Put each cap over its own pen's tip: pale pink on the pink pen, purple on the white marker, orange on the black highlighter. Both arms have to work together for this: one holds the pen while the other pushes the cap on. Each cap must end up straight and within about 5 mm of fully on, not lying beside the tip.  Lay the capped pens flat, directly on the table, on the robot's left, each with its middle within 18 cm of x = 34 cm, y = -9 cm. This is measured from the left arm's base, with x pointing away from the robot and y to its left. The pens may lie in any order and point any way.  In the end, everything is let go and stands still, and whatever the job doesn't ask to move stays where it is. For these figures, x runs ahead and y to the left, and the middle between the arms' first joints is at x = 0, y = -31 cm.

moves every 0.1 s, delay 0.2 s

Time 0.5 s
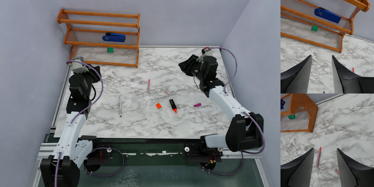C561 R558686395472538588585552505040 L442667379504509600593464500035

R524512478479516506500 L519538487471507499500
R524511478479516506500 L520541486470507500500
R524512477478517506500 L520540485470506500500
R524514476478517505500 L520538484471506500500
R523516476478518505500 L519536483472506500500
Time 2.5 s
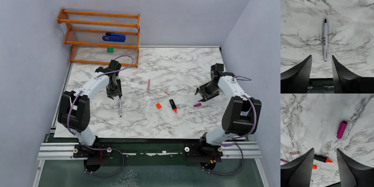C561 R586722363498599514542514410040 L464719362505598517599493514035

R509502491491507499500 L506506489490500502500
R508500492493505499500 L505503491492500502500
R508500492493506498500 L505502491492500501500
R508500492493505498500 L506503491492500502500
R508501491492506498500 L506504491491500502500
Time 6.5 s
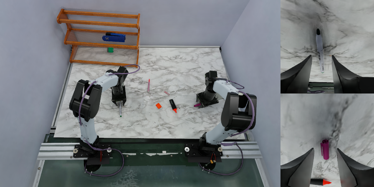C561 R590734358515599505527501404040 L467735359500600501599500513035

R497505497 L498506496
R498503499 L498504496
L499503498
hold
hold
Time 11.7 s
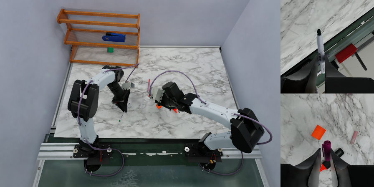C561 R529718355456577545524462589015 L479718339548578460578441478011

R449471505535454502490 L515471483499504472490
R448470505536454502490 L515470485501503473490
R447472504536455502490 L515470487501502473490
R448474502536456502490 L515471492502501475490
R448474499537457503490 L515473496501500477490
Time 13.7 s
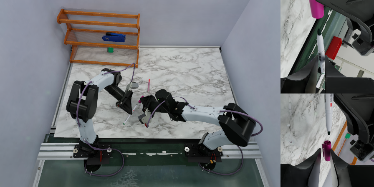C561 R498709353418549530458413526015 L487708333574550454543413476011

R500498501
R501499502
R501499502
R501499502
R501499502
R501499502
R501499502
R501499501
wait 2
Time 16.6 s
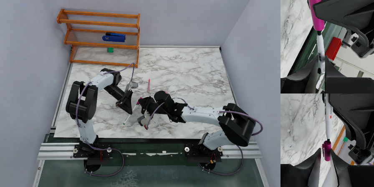C561 R496709350417549528457413525015 L487708333574551455544414476011

R494498492500496501490 L501499501
R495498493500497501490 L502499502
R495498494500497501490 L502499503
R496498495500497501490 L502500503
R496498495500497501490 L502499504
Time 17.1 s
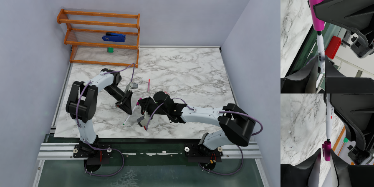C561 R495709350418550528456413524015 L487708332573551454546414477011

R497498496 L502500504
R497498496 L502500504
R497498496 L502500504
R497498496 L502500504
R497498496 L502500504
R497498496 L502500504
R497498496 L502500504
R497498497 L502500503
R497498496 L502500503
R497498497 L502500503
R497498497 L502500503
R497498497 L502500503
R497498497 L502500503
R499498499 L502500503
R501498502 L502500503
R504499508498499502490 L502500502
R507498513498499502490 L501500502
R509499516492504504490 L501500501
R510499518486509506490
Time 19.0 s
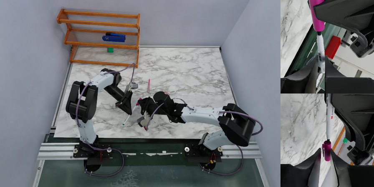C561 R496708350417549527456413524015 L487708333574550455545414477011

R510500517476518510490 L497499496
R510501516467525514490 L496499494
R510503515461531516490 L495500492497501503490
R510502516457535519490 L494500490497501503490
R510500518456537521490 L493500490497501503490
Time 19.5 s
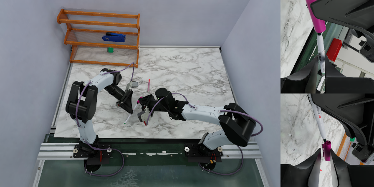C561 R496708351415547526472420553015 L488707334575550457542413474011

R510499519456538522490 L493501490497501503490
R510497522456539523490 L493501490497501503490
R511495525457540524490 L493502490496501503490
R511493528457541525490 L492502489495501504490
R511492531458542526490 L491503488494501505490
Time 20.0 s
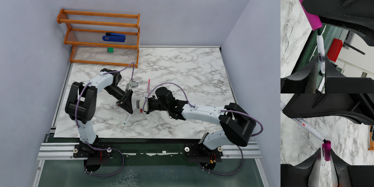C561 R497710349415545528504453588015 L488707334576549458540413471011

R511491533459543527490 L490503487493501506490
R512491536460543528490 L489503487493501507490
R513491539461544529490 L490503487493502507490
R514491541461544530490 L491503489493502507490
R516491544462545531490 L492503489494502507490
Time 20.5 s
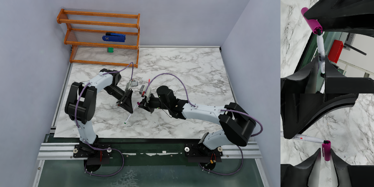C561 R495709346414542531540515591015 L488707334577548459539413471011

R517491546462545532490 L493503491494502506490
R518491546462545532490 L496503494496501505490
R518492545462545533490 L499502499498501502490
R520495544461544533490 L502501503
R523506541458542531490 L504499506
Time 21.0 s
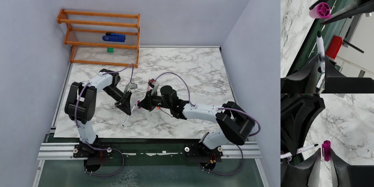C561 R494705348414531539549566556015 L485708331572552454545414475011

R522504541459541532490 L506499508502499497490
R521501540460540533490 L506498510503499497490
R519498536467537530490 L507497510503499497490
R517493534474535526490 L507497511503499497490
R514490531484530520490 L507497511503499497490
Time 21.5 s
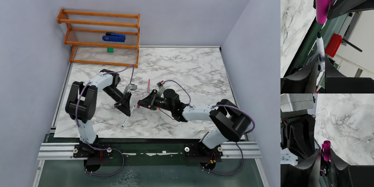C561 R496708349417530547536593503015 L485708331572551453546414477011

R512488530492526515490 L507498510503499497490
R514487534498524511490 L506498508502499497490
R517487539502524509490 L506499507502499497490
R518486541504524507490 L506499507502499497490
R518487541505523507490 L506499507502499497490
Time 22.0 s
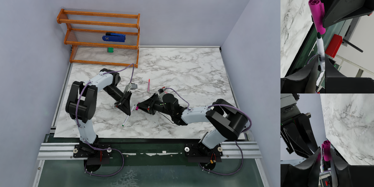C561 R494709346417531546528595487015 L485708332572552453546414476011

R518487541505523506490 L506499507502499497490
R518487540505522506490 L505498506502499497490
R517486539505521506490 L505498504501499497490
R515487535505519505490 L503498502
R513487530506516504490 L502499500
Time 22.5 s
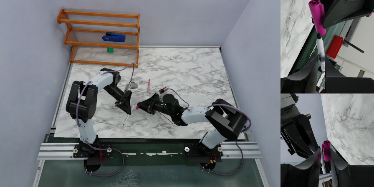C561 R495709348419530550526595485015 L486708333573551455544414474011

R509487522505512504490
R505489515505509503490
R504501508502506498490
R505514504498504493490 L499498498
R504519500496501492490 L499498498
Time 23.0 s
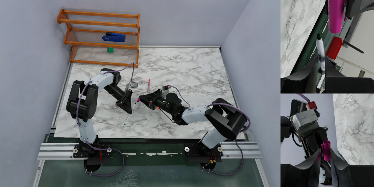C561 R497701356424517563513599490015 L487708334574550455543414474011

R503519498496500492490 L499498498
R501518496496499493490 L499498498
R501516496497499493490 L499498498
R501512497498499495490 L499498498
R501508498498499496490 L499498498
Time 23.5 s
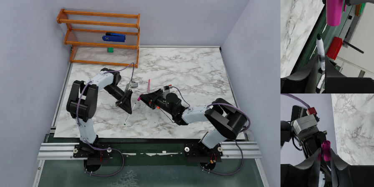C561 R498704357426521564517598487015 L487708334574550455543414474011

R500504498 L499498498
L499498498
R499497499
R499495500
R499495500
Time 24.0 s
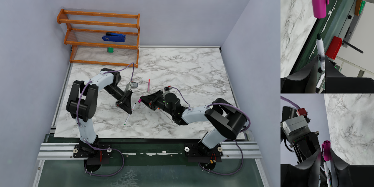C561 R499707356427526563521597485015 L487708334574550455543413475011

R499495500
R499497500
R499497500
hold
hold
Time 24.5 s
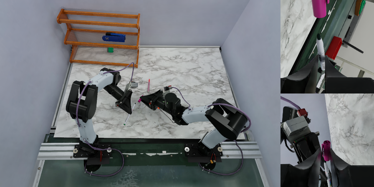C561 R499706356427525564520597486015 L487707333574550455543413475011

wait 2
L501500500499503501490
L502499500497506502490
L504499501496509503490
L504500503496511503490
L502503502497508503490
L499503500498506502490
L498503500500504501490
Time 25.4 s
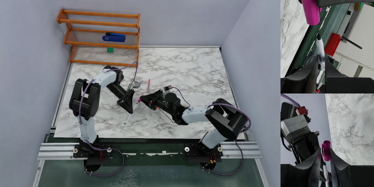C561 R499706356427525564520597486015 L488706333569550448544413476011

L498503502501503500490
L499504503
L499504504
L500504504
L500504503
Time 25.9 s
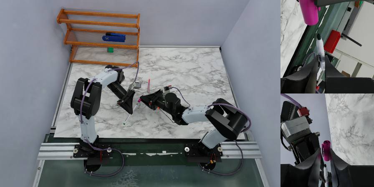C561 R499706356427525564520597486015 L488706333568550446544414475011

L500502501
hold
hold
hold
R497500496500498500490
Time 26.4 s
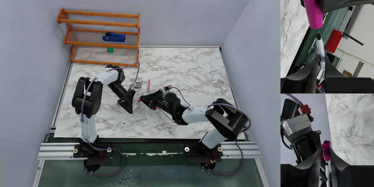C561 R499705356427524563520597486015 L488707333567550445543414474011

R494500492
R493500490500497500490
R492500489500496500490
R492500489500496500490
R492501489500497500490
R492501488500496500490
R491501488500496500490
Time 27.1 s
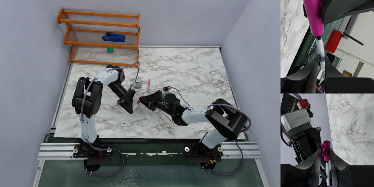C561 R497705354425524561520597487015 L488707333567550445543414474011

R494501491
R494501492
R495501492
R495501493
R495501493
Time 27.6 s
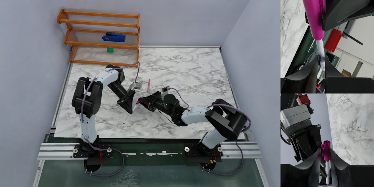C561 R496705353424524560520597487015 L487707333567550445544414475011

R495501493
R495501493 L501500502
R497501495
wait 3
R497500495
R493500489
R488500480500499501490 L502500503
R486501474499497501490 L503500506502499498490
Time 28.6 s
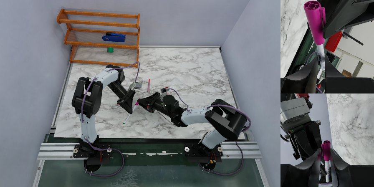C561 R494705350423524559521597488015 L487707333567550445544414475011

R486502469498492501490 L507499514507498494490
R486502466496488501490 L511499521511497490490
R483502454495481502490 L516498530514496486490
R479502441494475502490 L520495537518495483490
R479502442494475502490 L521495536517495483490
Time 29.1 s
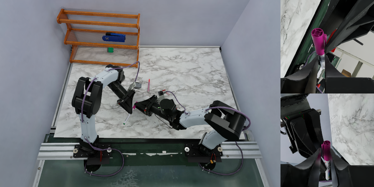C561 R491705346422523558521597490014 L487707333566551445545414475011

R480503444494476502490 L520496535517495483490
R481503444494476502490 L520497535517495483490
R481503444494476502490 L521497535517495483490
R481503444494475502490 L521497535517495483490
R481503444494475502490 L521497535517495483490
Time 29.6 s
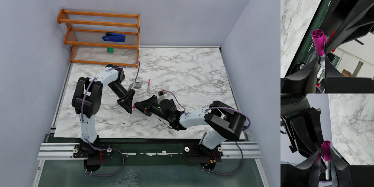C561 R491705345422523559521597490014 L487706333566551445545415474011

R485503456494481501490 L517498528513496486490
R489503466495485501490 L514499521510496489490
R491504474496489501490 L512500517508497491490
R491504474496489501490 L512500516508497491490
R493504479496491501490 L510500513506498492490
R495504483496493501490 L508500510505498494490
R497504487496495501490 L507500508504498495490
R498504490497496500490 L506500506503498495490
R499504492497497500490 L505501505502498496490
R501504495497499500490 L504501503501499497490
R502504497 L503501501
R503504500497501500490 L502501500500499498490
R503504501 L502501500
R503504500 L502501500
R503504500 L502501500
R503504500 L502501500
R503504500 L502501500
R503504500 L502501500
R503503500 L502501500
R503503500
R503502501
R502501501
R502501501
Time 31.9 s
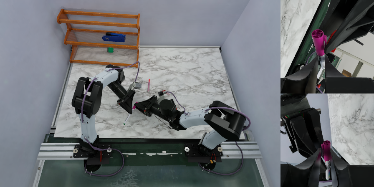C561 R491705345422524558522597489014 L487707333566551445545414475010

R502501501
R502501501
hold
hold
hold
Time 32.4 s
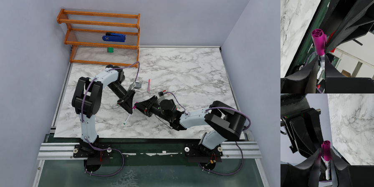C561 R491705345422524559521597488014 L488707333567550445544414475010

hold
R500501500500500500526
R500501500500500500526
R500501500501500500523
R500500501503500498500 L496499496498501503490
R500500501504500498500 L496499495497501504490
R500500501504500498500 L496499496497501504490
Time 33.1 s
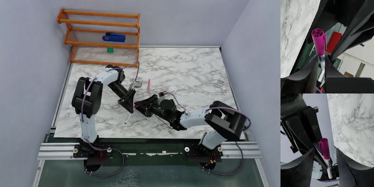C561 R491706345422525558519597485039 L489707335569549447541413473011

R500499501503500499500 L496499496497501504490
R503498499503500499500 L496499496497501504490
R507498496 L496499496498501504490
R516497492502500497500 L496500497498501503490
R523497488503500494500 L497500498
R527502494504500486500 L498502502499500505490
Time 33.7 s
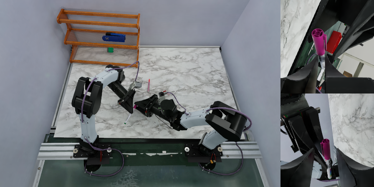C561 R493704344422523558519597487039 L488707334568549446543413474011

R528511501505500477500 L499504506500500507490
R528525511505499467500 L499509515500499514490
R528534518505498459500 L499514521500499520490
R527534521505495456500 L499520527499497526490
R528533519505492455500 L498525528498495531490
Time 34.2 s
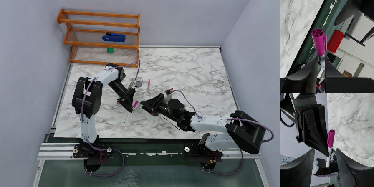C561 R501700346427530561536593497039 L488706337563557447550418471011

R531534517503490454500 L496527529499492533490
R533535516502488454500 L495527530501490534490
R533536515499486454500 L495527532504488533490
R535539514497484454500 L495528533506486533490
R537538513495483455500 L496529535508484532490
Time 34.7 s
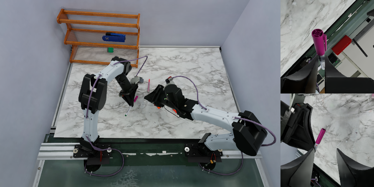C561 R509704356441554560572568510039 L487712348543577452576441473011

R538535512494481456500 L496530536510483531490
R539533511492479458500 L497530538513481529490
R539531511490478460500 L497530539514480528490
R540529510488476462500 L497530539516479526490
R541528509486475463500 L498530540517478524490
